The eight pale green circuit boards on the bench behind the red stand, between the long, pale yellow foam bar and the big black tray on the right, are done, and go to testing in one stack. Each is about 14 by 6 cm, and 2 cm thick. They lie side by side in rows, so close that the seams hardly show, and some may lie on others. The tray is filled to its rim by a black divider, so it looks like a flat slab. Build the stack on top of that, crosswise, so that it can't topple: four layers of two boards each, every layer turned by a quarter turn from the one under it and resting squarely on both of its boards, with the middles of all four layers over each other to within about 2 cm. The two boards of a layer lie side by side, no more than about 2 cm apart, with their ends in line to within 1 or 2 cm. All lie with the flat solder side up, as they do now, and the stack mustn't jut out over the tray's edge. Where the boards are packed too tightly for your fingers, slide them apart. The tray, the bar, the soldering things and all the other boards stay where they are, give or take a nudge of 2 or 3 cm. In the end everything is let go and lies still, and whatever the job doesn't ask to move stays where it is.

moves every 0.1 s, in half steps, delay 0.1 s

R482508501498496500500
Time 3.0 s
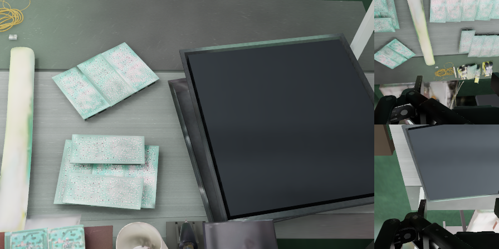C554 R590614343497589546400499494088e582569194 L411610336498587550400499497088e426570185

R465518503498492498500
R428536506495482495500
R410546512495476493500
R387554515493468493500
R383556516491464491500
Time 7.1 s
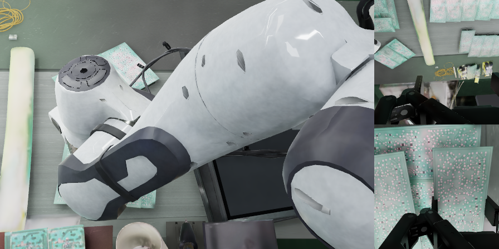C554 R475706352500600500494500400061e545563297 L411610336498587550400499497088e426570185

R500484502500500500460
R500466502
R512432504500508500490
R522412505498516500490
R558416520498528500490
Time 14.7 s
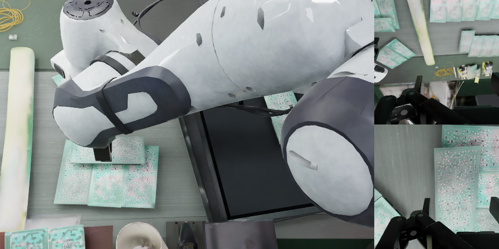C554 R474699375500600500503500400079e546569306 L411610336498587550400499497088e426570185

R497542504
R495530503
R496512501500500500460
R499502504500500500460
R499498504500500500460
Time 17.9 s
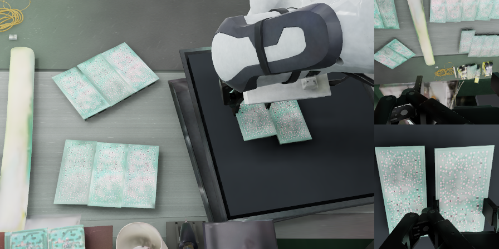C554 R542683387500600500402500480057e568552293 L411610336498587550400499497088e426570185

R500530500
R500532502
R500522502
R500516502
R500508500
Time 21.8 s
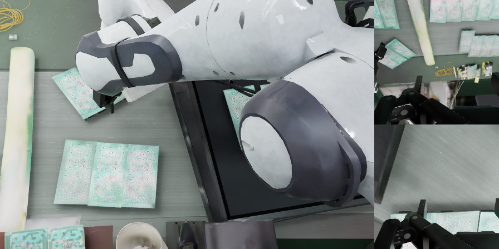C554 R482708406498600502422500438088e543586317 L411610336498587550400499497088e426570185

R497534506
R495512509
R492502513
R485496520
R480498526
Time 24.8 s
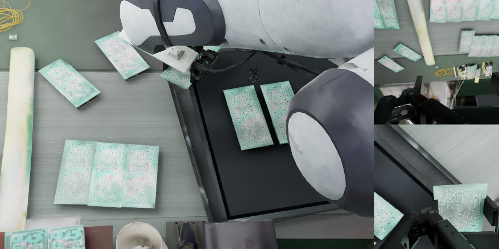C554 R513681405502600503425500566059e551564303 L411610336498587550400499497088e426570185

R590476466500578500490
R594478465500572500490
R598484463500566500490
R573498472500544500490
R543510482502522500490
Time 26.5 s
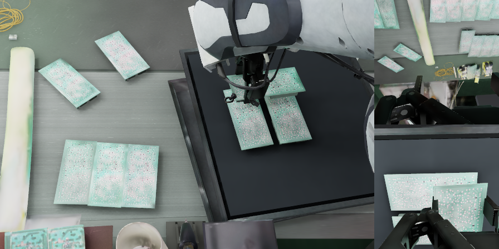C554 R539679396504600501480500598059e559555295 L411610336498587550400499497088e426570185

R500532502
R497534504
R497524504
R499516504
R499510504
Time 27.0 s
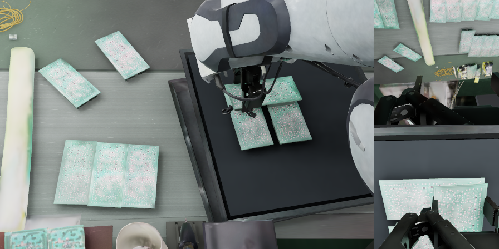C554 R539685396504600501480500598059e558557297 L411610336498587550400499497088e426570185

R500510502
R500508502500500500514
R500504502500500500506
R499502504500500500506
hold
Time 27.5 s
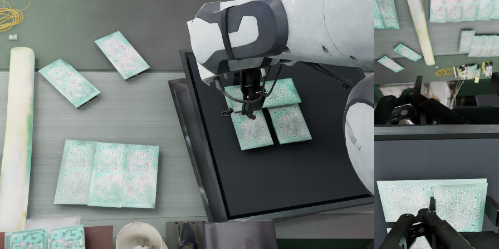C554 R539686396504600501480500598065e557557298 L411610336498587550400499497088e426570185

hold
hold
hold
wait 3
R500480500
R500458500
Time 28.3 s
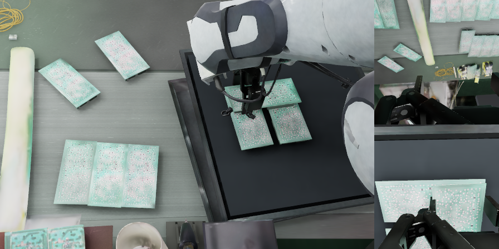C554 R539686397504600501480500598065e558557297 L411610336498587550400499497088e426570185

R479444503502486498500
R457446506502474498500
R413478514504450499523
R392500521505432497523
R389522527506424497521
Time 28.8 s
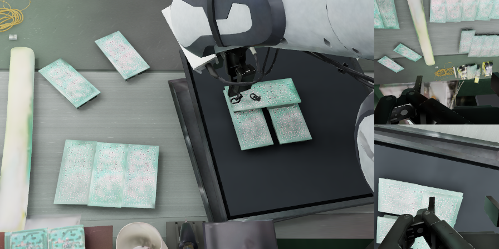C554 R526676399504600504452498588072e557556295 L411610336498587550400499497088e426570185

R395526528508422497511
R405522527508422499500
R408520524508422499500
R408522524506422499500
R408522524506422499500
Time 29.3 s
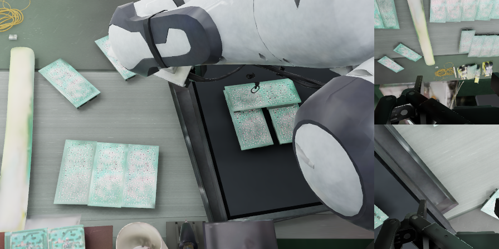C554 R496683405499599513403495524088e548566303 L411610336498587550400499497088e426570185

R404522525508420499500
R402520525508420499500
R395526526508422497500
R389528529506422497500
R390540525504430499500
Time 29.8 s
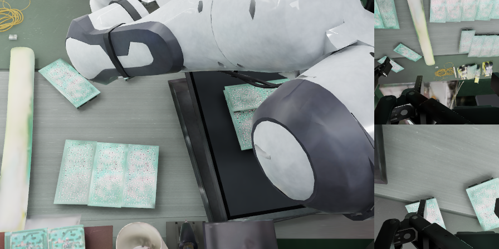C554 R469689411490598515413499450088e543580312 L411610336498587550400499497088e426570185

R397548526504440499500
R435548519504468499500
R464542511500492500500
R490518503
hold
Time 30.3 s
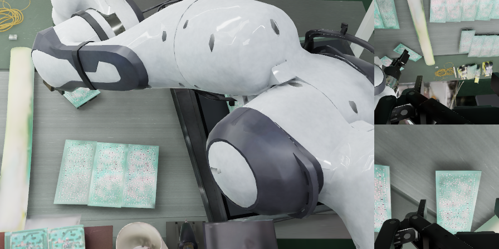C554 R454700415486598513429500429088e537597319 L411610336498587550400499497088e426570185

R498496498
hold
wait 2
R500522498
R500544500500502500500
R497556504
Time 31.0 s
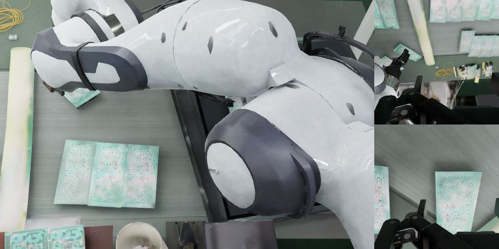C554 R455702414486598513430499429088e536599319 L411610336498587550400499497088e426570185

R497550506
R497522504502500500460
R497504504502500500460
R497496504502500498460
R500498502500500498460
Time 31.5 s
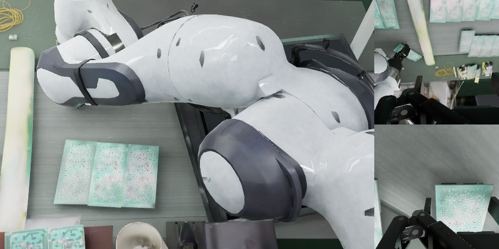C554 R454710414486598514429499429066e535604320 L411610336498587550400499497088e426570185

R502500500500500498460
R500502502500500500460
R500502502502500500460
R500502502502500500460
hold
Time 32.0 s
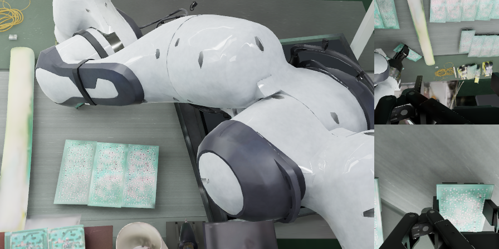C554 R454710414486598514429500429058e535604320 L411610336498587550400499497088e426570185

hold
hold
R500482500
R500464500
R519436491500512500490
R539424481498524500490
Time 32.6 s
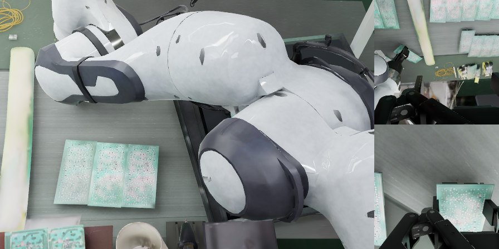C554 R455706415486598515428501431058e536600319 L411610336498587550400499497088e426570185

R578428464498542500490
R597436455498558500490
R612450449500566500490
R608452448502570500490
R606458450500572500490
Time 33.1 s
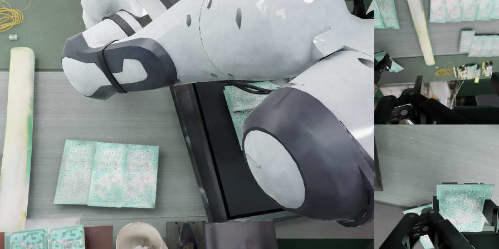C554 R480688405496598519402500480058e543573307 L411610336498587550400499497088e426570185

R602460452500574500490
R597458455500574500490
R597460455500572498490
R599460455500572498490
R599460455500572498490
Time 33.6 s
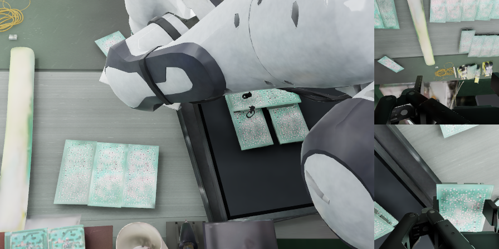C554 R504680395508598518409500542058e550558294 L411610336498587550400499497088e426570185

R604458452498572500490
R606456450498572500490
R608462450500568500490
R608472450500564498490
R585506457498548500490
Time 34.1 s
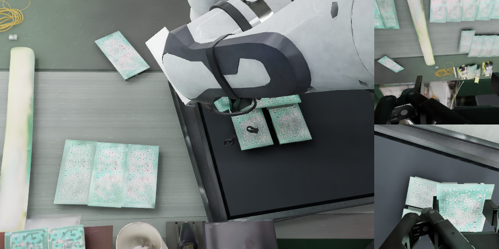C554 R532670384518598509456499590058e561549283 L411610336498587550400499497088e426570185

R565530469498534500490
R530546484500522500490
R509544493500514500490
R496520499500506500490
R496504499
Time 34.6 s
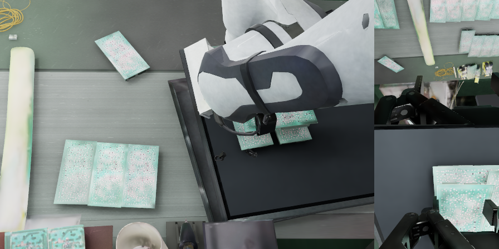C554 R544679378520598504481500598058e565548283 L411610336498587550400499497088e426570185

R496492499
R498494498
R500496498
R500496498
R498496500
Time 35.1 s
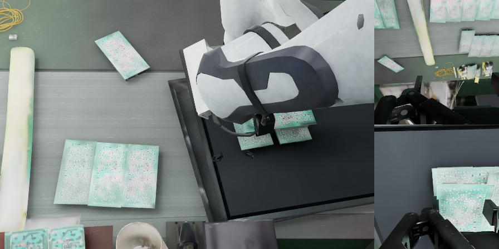C554 R544678378520598504481500598058e564548283 L411610336498587550400499497088e426570185

hold
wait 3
R500510500
R500522500
R500532500
R500534502
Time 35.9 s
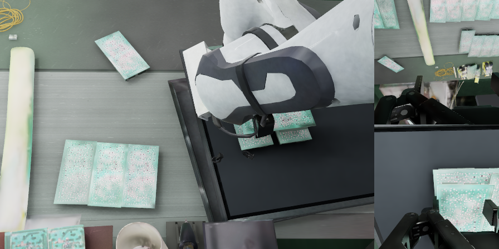C554 R544681378520598503481501598058e563548284 L411610336498587550400499497088e426570185

R500524502
R500516502
R498510502
R498510500
R500506500500500500514
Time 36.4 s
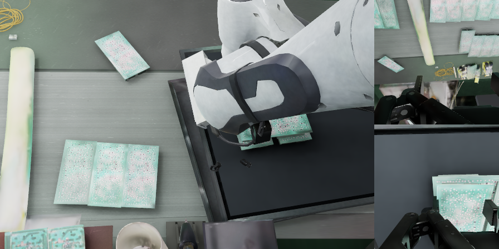C554 R544686378520598503481500598058e561550286 L411610336498587550400499497088e426570185

R500504502502500500506
R500502502502500500506
hold
hold
hold
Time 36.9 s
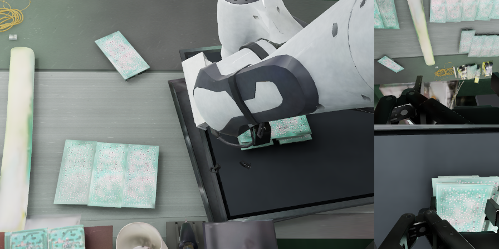C554 R544686378520598504481500598063e561550286 L411610336498587550400499497088e426570185

hold
hold
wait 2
R500480500
R500462500
R489436509498488500500
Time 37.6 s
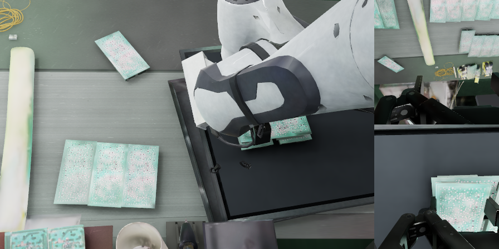C554 R544683379520598505480499598063e561550286 L411610336498587550400499497088e426570185

R477428519498474500500
R447452547500456500525
R424478566500442500525
R412510581500430500522
R414522583498426500513
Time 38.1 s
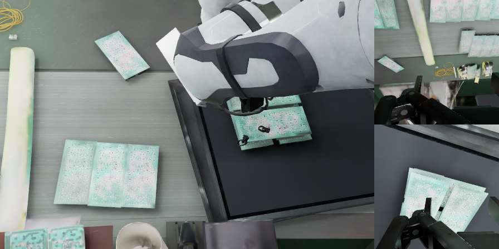C554 R528673391516598513438499579085e560551287 L411610336498587550400499497088e426570185

R421524578500426500500
R421522574500424500500
R419522572500424502500
R423522572498424502500
R421524576500424500500
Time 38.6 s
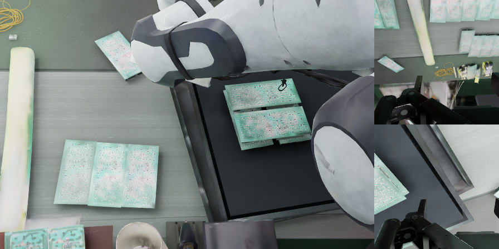C554 R510678409505598521403500525088e551562300 L411610336498587550400499497088e426570185

R417524575500424500500
R410532578500426502500
R410538582498426502500
R423556572498438502500
R435570560498450502500
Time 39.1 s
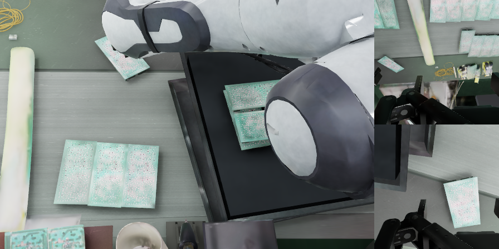C554 R486689430490598520412500452088e548583318 L411610336498587550400499497088e426570185

R463562533498472500500
R484546516498494500500
R496514501
hold
hold
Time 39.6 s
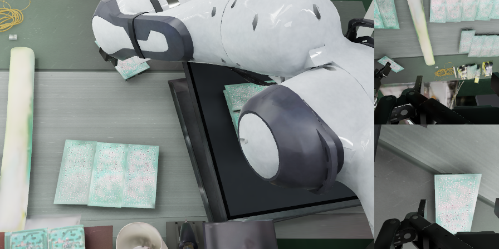C554 R481699434487598518418500442088e546598325 L411610336498587550400499497088e426570185

hold
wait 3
R500512502
R499524504502500502500
R497540508
R497546508504502503500
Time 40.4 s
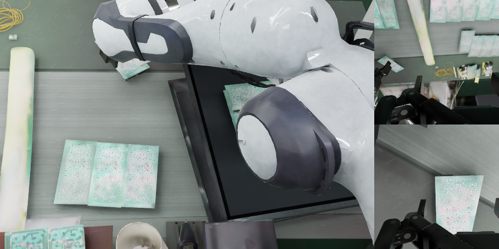C554 R481704435487597518418500442088e546600325 L411610336498587550400499497088e426570185

R497538506
R497528504
R498512502502500500460
R498502502502500500460
R498498500500500500460
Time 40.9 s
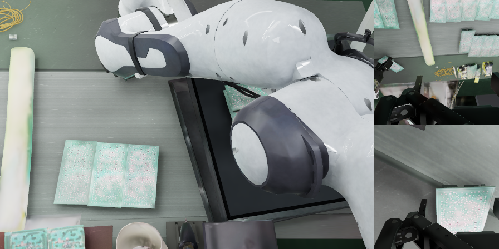C554 R481710435487597519418500443081e545605326 L411610336498587550400499497088e426570185

R500498500500500500460
R502500500500500500460
R500502502500500500460
R500500500500500500460
R500500500500500500460
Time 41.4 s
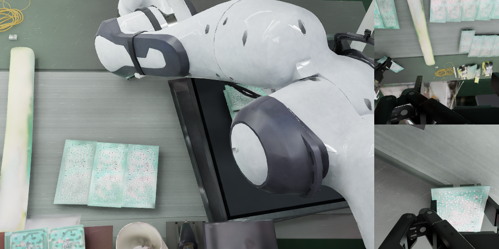C554 R481710435487597519418500443063e545604326 L411610336498587550400499497088e426570185

R500480500
R500460500
R509420491500502500490
R521398483498506500490
R554396461498510500490
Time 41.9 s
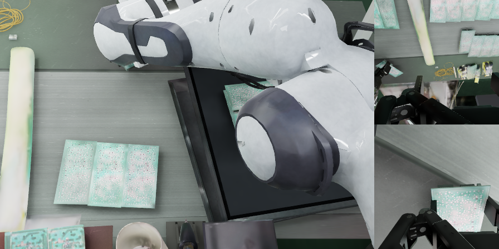C554 R482696435487597520417500445063e548593322 L411610336498587550400499497088e426570185

R580408445498512500490
R605440428500514500490
R608456422502516502490
R610472420502516500490
R610472422500516500490
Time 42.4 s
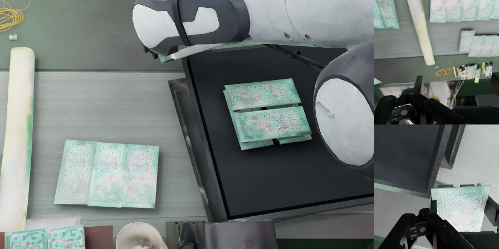C554 R508679418490597521410500456063e559566308 L411610336498587550400499497088e426570185

R612470423500516500490
R612470423502516502490
R612472421502516502490
R610470420500516500490
R609470424500514500490
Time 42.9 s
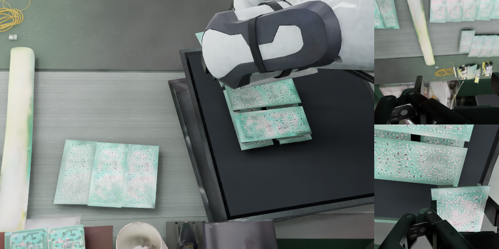C554 R538672399493597522404500471063e571550288 L411610336498587550400499497088e426570185

R610472422500514500490
R601492429502510500490
R589506438502508500490
R552528463
R527536482500502502490
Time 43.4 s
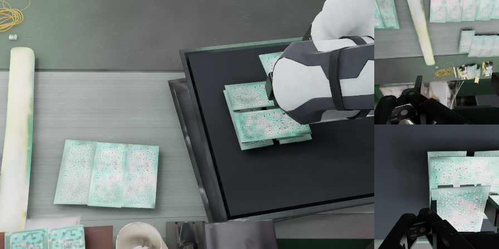C554 R562671382496597523402501480063e578543273 L411610336498587550400499497088e426570185

R502522498
R500506502
R500494502
hold
hold
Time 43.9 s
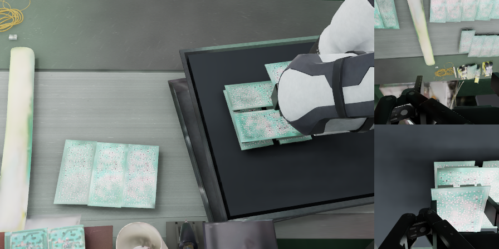C554 R562674382495597523402500480063e578544275 L411610336498587550400499497088e426570185

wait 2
R500508500
R500518500
R500530500
R498534502
R498526502
R497516504
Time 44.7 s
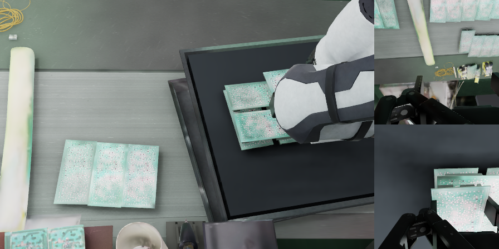C554 R562680381495597523402500480063e577545278 L411610336498587550400499497088e426570185

R500508502
R500508502
R500506502500500500514
R500504502500500500506
R500500502500500500506
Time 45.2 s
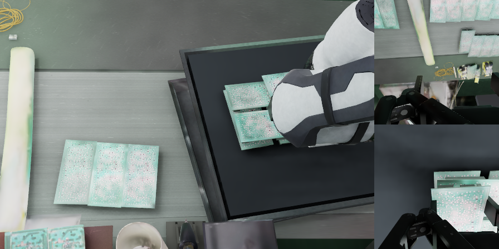C554 R562681382495597523402500480068e577545279 L411610336498587550400499497088e426570185

hold
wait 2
R500482500
R500462500
R485438492498502500500
R472430482
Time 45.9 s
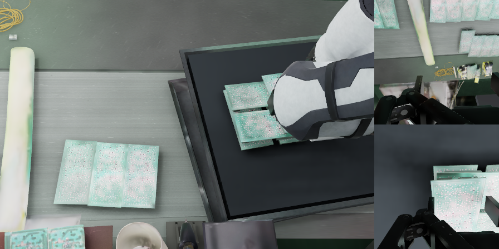C554 R562676382495597523402499480068e577544277 L411610336498587550400499497088e426570185

R432456466494504497520
R408486453492508499520
R386520446490508499517
R386530446488508498508
R386536446486510496500
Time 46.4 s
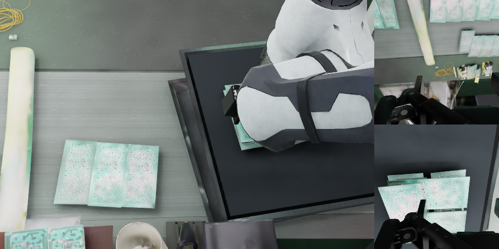C554 R540671371496599516401499485088e575543269 L411610336498587550400499497088e426570185

R382536449488510498500
R386536450488510498500
R388536448486510498500
R384536450486510498500
R382534449488510498500
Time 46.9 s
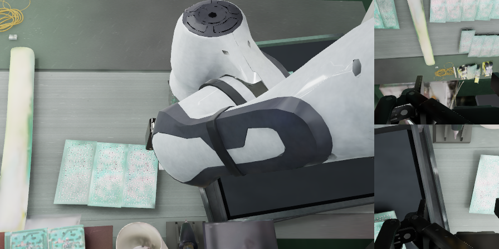C554 R506681355499600503400499495088e565547278 L411610336498587550400499497088e426570185

R386538450488510498500
R386540450490510499500
R399546458492508499500
R412554462494504497500
R450550481
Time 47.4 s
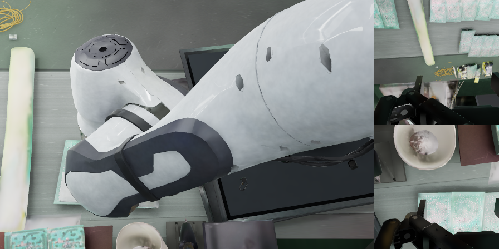C554 R478693341500600494400500502088e553554288 L411610336498587550400499497088e426570185

R475544494
R497520504
R499504504
R498496502
hold
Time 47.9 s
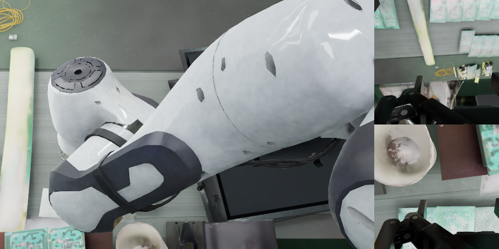C554 R474699341500600494400500502088e548558293 L411610336498587550400499497088e426570185

hold
hold
R504516503
R504530503
R499552504504500501500
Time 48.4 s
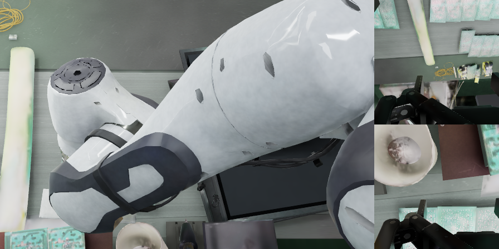C554 R475702341501600494400501502088e547559294 L411610336498587550400499497088e426570185

R497560506
R496550501
R497536504
R499512510
R498502514
